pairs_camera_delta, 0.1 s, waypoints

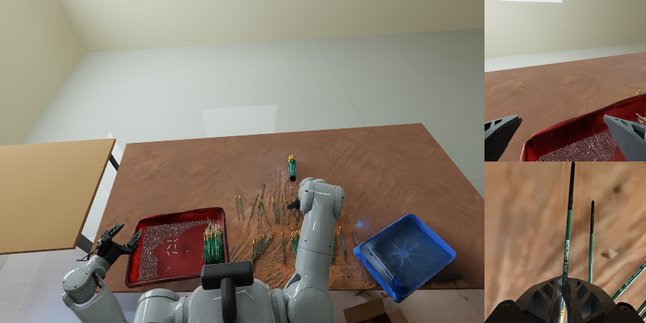R 283 232 1265, -4 44 90, -94 28 -18, 4. L -458 277 1009, 29 -52 80, 96 21 -21, 79. Camera 1152, -3 -65 -76

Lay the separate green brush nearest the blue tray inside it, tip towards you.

R: position x=+3 y=-28 z=-30 rotation rx=+1.1 ry=+4.9 rz=+6.3 grip=-4
